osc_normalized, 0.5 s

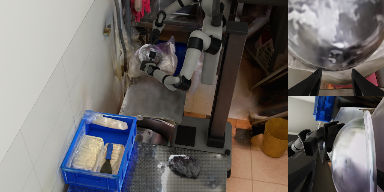R 437 -148 174, 11 95 -31, 22 -32 -92, 67. L 436 -37 81, 12 -81 -57, -97 3 -25, 44. Base. Camera 116 1875 1627, 13 -72 -69, -98 -18 0

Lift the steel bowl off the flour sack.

[0.002, 0.124, 0.033, 0.057, -0.007, 0.020, 0.52, -0.005, 0.014, -0.008, 0.005, 0.002, -0.001, 0.02, 0.000, 0.000, 0.002]
